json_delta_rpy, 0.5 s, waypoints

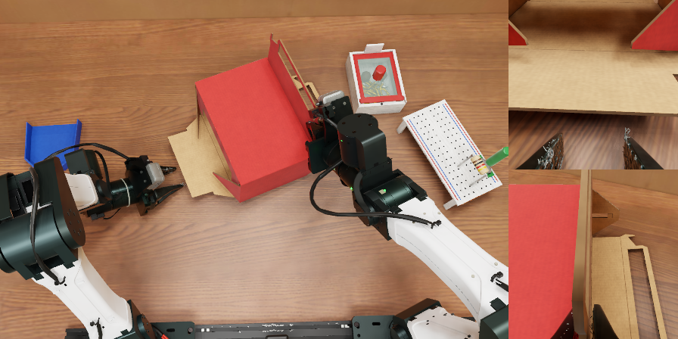R 371 -83 175, 76 34 -55, 38 -93 -5, 2. L 328 202 20, 37 -85 -38, -92 -38 -4, 39. Camera 29 36 910, 33 -1 -94, -3 -100 0

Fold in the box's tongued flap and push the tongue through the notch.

{"right": {"grip": 0.00}, "left": {"position": {"x": 3.7, "y": -24.5, "z": -3.2}, "rotation": {"roll": -0.7, "pitch": 3.6, "yaw": 1.1}, "grip": 0.42}}
